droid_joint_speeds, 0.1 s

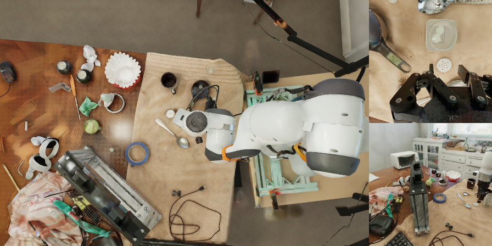R joints -2 -2 -12 -162 -4 159 -22, 355 -83 53, -2 0 -100, -19 98 0, 56. Camera 401 -13 1252, 0 -8 -100, -100 9 -1

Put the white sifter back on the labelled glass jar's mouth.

[0.01, 0.00, -0.01, 0.00, 0.01, 0.01, -0.01, 0.36]
